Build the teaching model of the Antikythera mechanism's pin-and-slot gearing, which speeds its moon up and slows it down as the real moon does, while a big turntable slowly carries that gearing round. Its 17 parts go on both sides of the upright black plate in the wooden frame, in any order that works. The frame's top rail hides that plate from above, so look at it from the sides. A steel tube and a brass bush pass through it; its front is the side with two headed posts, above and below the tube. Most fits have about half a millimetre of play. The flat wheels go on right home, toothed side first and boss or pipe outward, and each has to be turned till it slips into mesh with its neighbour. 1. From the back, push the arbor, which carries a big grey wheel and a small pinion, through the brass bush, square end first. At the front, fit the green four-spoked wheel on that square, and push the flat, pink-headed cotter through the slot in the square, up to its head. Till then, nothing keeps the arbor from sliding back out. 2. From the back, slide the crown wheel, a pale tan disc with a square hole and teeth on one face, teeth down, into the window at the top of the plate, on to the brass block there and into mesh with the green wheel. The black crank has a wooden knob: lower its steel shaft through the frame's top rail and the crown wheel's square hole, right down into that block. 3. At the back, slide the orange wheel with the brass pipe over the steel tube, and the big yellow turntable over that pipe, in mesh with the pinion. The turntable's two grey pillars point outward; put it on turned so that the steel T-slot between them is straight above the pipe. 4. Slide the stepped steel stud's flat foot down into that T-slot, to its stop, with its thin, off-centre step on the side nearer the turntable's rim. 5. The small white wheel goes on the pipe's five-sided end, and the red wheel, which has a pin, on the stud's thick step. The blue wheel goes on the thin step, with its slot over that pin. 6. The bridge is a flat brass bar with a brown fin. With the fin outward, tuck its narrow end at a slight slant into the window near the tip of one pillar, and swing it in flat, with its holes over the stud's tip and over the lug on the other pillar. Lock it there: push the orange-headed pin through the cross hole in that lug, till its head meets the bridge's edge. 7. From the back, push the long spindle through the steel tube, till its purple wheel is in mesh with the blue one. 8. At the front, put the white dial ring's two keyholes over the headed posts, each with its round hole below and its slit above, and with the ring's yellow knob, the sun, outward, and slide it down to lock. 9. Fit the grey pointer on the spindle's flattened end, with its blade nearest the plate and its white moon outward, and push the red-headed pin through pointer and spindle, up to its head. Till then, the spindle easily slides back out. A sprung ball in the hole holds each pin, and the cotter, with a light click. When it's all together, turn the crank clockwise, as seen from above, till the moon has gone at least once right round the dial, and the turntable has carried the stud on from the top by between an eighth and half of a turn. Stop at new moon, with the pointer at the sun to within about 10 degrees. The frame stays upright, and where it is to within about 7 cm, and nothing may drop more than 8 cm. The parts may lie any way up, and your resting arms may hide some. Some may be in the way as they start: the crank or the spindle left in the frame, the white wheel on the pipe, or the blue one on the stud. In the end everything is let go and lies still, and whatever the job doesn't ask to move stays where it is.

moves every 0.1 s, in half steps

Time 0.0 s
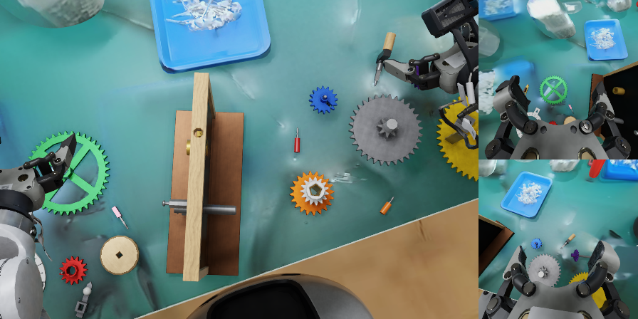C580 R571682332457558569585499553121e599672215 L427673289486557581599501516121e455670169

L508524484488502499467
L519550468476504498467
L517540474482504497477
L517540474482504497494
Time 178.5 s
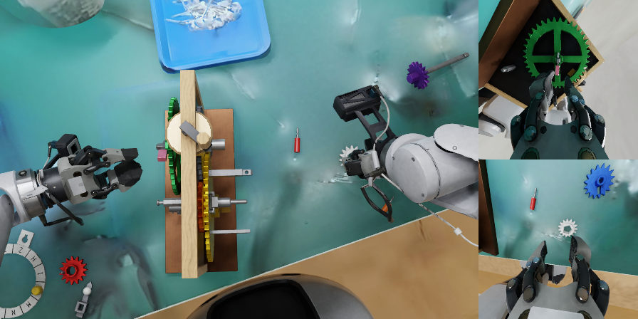C580 R556721292481595523593510536044e635632248 L461702287591522534492428569018e413644201

R522518510506498479500
R513512505501498488500
R503514503502498494500
R501516504e493518496
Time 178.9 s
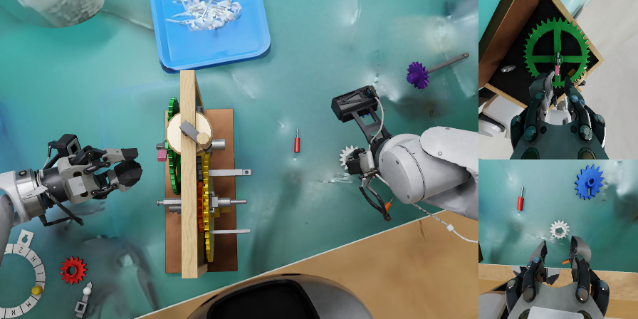C580 R559723293488596526593501538044e633634250 L461702287591522534492428569018e413644201

R500518500e493518494
R501516498499500498500
R502514499
R501514498
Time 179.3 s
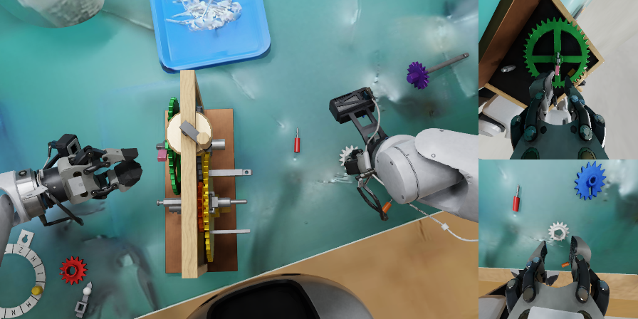C580 R559726294490596526593500538044e632636250 L461702287591522534492428569018e413644201

R502514501
R501512498
R501508496
R501504496
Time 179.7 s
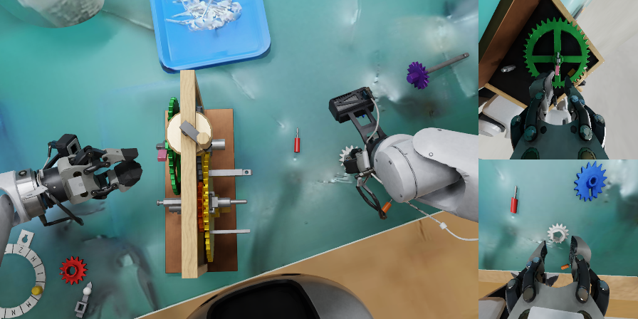C580 R559728294490596526593500538044e632637250 L461702287591522534492428569018e413644201

R501504496
R501502496
R501502496
R501502496
R501502496
R501502496
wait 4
R498514499
R498524501
R498526501
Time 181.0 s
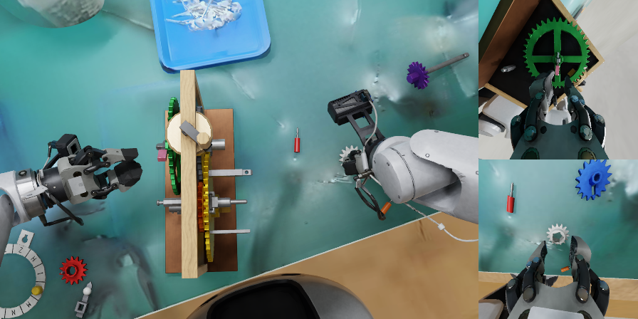C580 R559731294490596525593500538044e631638250 L461702287591522534492428569018e413644201

R498516501
R498514501
R498514501
R498514501
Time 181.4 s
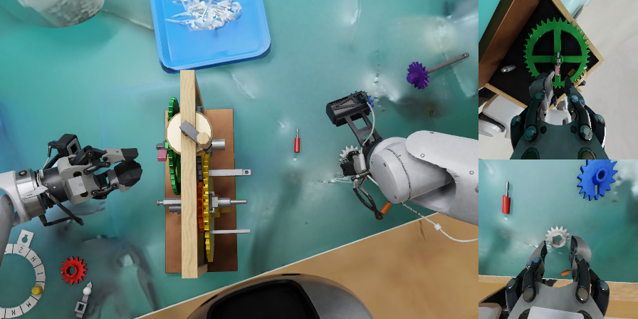C580 R559733294490596525593500538044e630640250 L461702287591522534492428569018e413644201

R498514501
R498514501
R498510501
R498508501
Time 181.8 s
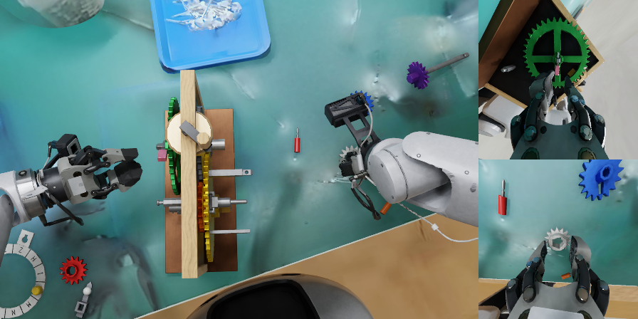C580 R559736294490596525593500538044e629641249 L461702287591522534492428569018e413644201

R498504501501500498460e496512493
R498502499501500498460e496512493
R496500501500502500468
R498500501500502500469
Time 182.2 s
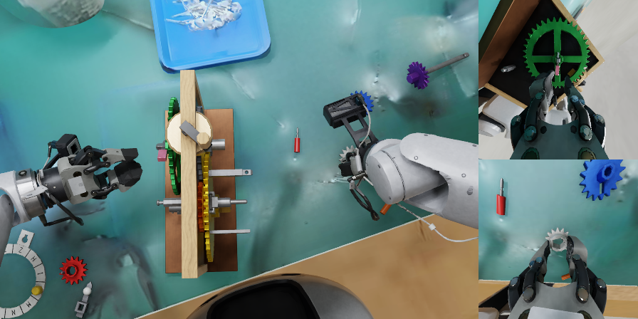C580 R559736294491596525592499538032e629642249 L461702287591522534492428569018e413644201

R498500501500500500469
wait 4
R499474502
R499446502501500502490
R480436499506498518490
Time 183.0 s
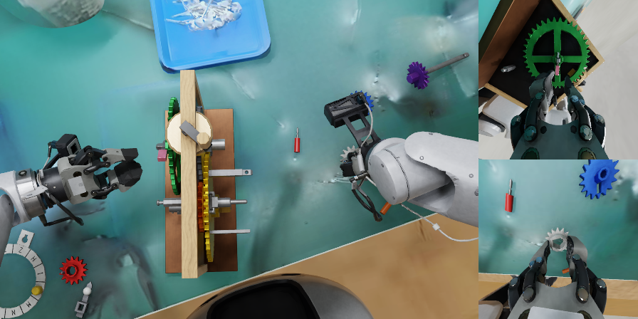C580 R557730294488596525592501539032e631640248 L461702287591522534492428569018e413644201

R465442491506496533490
R462464478504494538490
R467476477505494536490
R467484475505494536490
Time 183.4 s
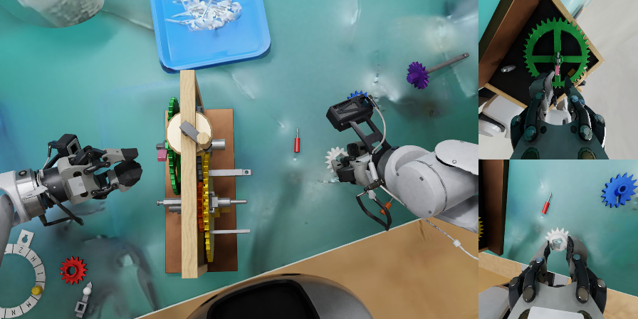C580 R548723290461588528587524544032e637635243 L461702287591522534492428569018e413644201

R465486476505494536490
R467488475505496536490
R467488477505496536490
R467488477503494536490e509506475
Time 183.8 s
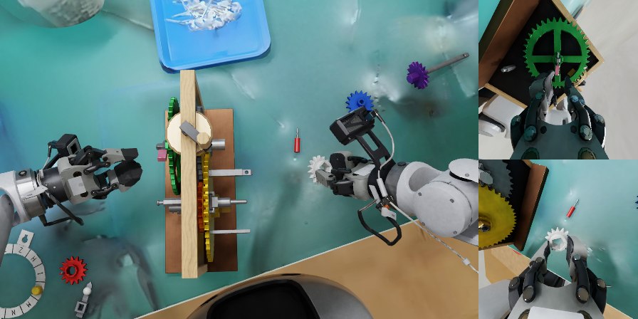C580 R540719285437572529574545549032e640633239 L461702287591522534492428569018e413644201

R466488479503494536490e504512476
R464488478504496538490
R463490476504496538490
R463490476505496536490
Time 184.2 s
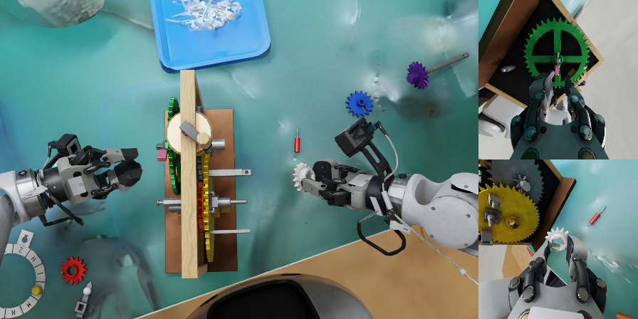C580 R531716281418551528557562554032e639637235 L461702287591522534492428569018e413644201

R461490475505494536490
R459490475502494538490
R460490477502494538490
R459490477504494538490
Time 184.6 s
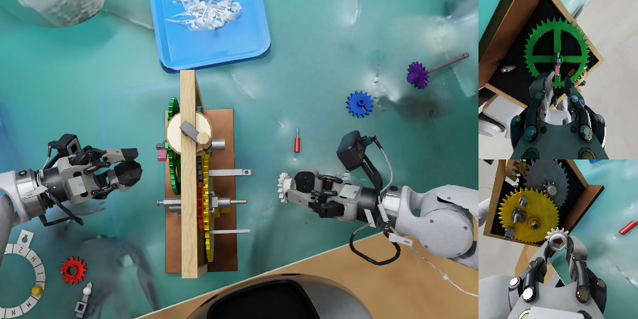C580 R523712276406525524535573559032e635645233 L461702287591522534492428569018e413644201

R458488479504496538490
R457488476502496538490
R456488478504494538490
R455490482503496534490
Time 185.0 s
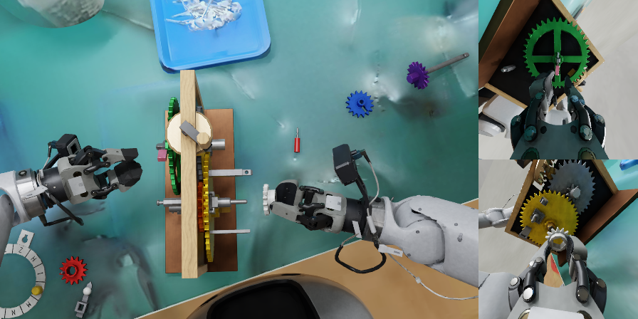C580 R515710271402498520511577563032e626655230 L461702287591522534492428569018e413644201

R457490489503498528490
R461490490502498523490
R474494495502498515490
R479496501500500506490
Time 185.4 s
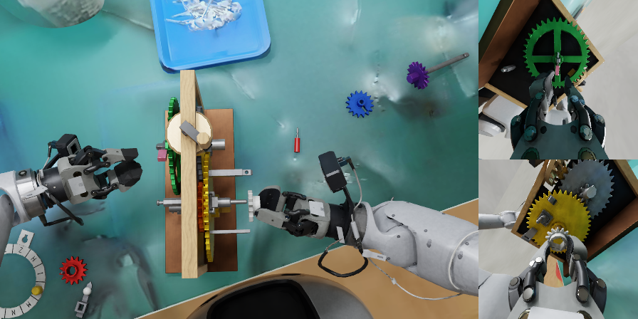C580 R509708269403485518500577564032e618662229 L461702287591522534492428569018e413644201

R481498503
R481498503
R483498502501500502490
R485496502e491500518
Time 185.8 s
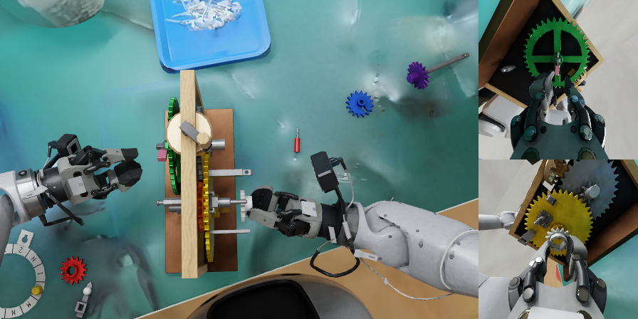C580 R506708269403484518499577564032e616663229 L461702287591522534492428569018e413644201

R485496502e492500521
R487498503
R490498506
R495498505
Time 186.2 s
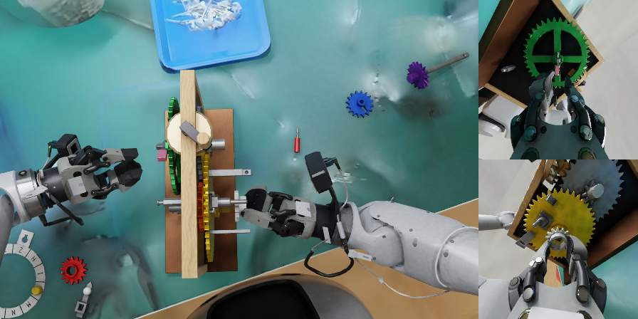C580 R503708269403483518498576564032e615663232 L461702287591522534492428569018e413644201

R497498503
hold
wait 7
R500500500496500501490
R500500500490498499490
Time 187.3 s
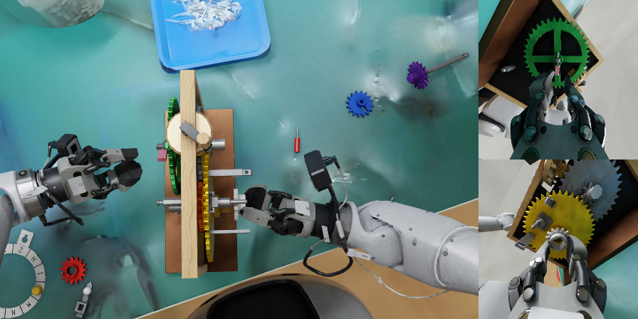C580 R503708269403484518499578563032e615663232 L461702287591522534492428569018e413644201

R501500498494498500490
hold
R498502499
R494502498
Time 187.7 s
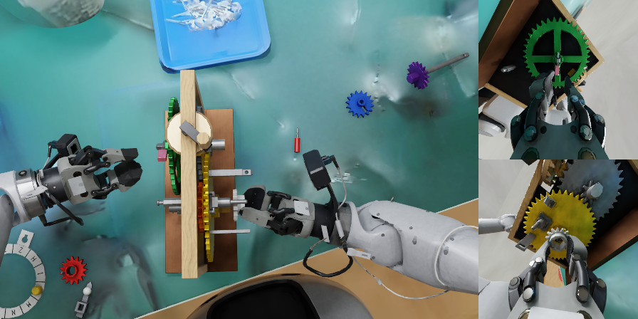C580 R503708269403483518498579561032e615663232 L461702287591522534492428569018e413644201

R492502498
R490502499e496498515
R490502499e495496517
R492502500
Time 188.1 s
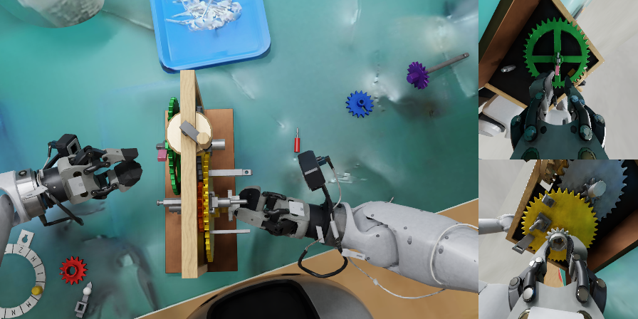C580 R501708269403484518498579561032e614663234 L461702287591522534492428569018e413644201

hold
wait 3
R498500499
R494500500
R490500499
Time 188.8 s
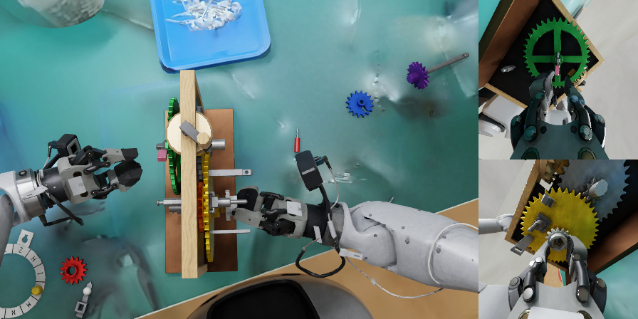C580 R499708269403484518498579561032e613663234 L461702287591522534492428569018e413644201

R490500499
R492500500
R492500500
R490500499e495498513
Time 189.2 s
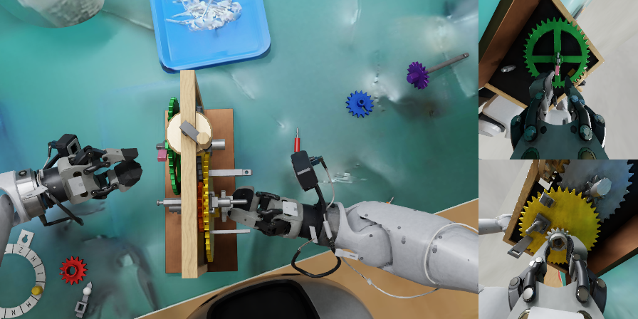C580 R498708269403484518498579561032e612664235 L461702287591522534492428569018e413644201

R490500499e494498515
R494500500
hold
hold
